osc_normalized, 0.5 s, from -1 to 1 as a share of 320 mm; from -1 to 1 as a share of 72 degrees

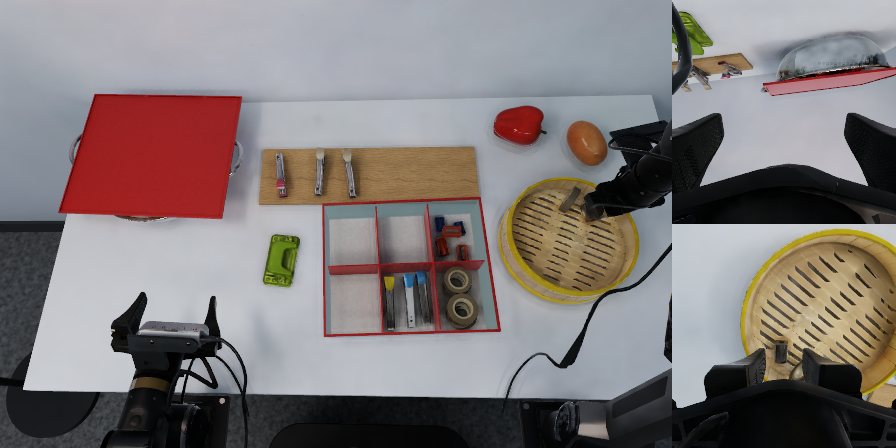R 345 -395 111, 4 -1 -100, -22 97 -2, 38. L 173 300 145, 93 3 -37, 2 99 12, 100. Camera 10 15 854, 38 6 -92, 2 -100 -5

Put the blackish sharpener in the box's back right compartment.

[0.003, 0.001, -0.001, 0.000, 0.000, 0.000, 0.26, 0.000, 0.000, 0.000, 0.000, 0.000, 0.000, -1.00]
